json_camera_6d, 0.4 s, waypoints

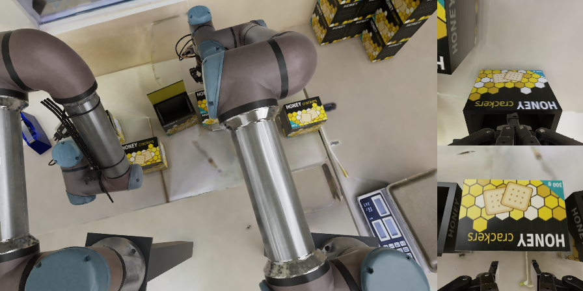R -34 -250 1178, 9 51 86, -97 24 -5, 43. L -463 -33 1093, -17 -18 97, -92 38 -9, 0. Camera 1160, -3 -30 -95
{"right": {"position": [-0.034, -0.250, 1.178], "rotation": [0.234, 0.824, -0.516, -0.969, 0.244, -0.049], "gripper": 0.043}, "left": {"position": [-0.463, -0.033, 1.093], "rotation": [0.353, 0.907, 0.230, -0.921, 0.381, -0.086], "gripper": 0.000}}

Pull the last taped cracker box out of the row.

{"right": {"position": [-0.030, -0.230, 1.204], "rotation": [0.233, 0.824, -0.516, -0.969, 0.244, -0.048], "gripper": 0.043}, "left": {"position": [-0.467, -0.046, 1.083], "rotation": [0.353, 0.906, 0.232, -0.921, 0.381, -0.086], "gripper": 0.000}}
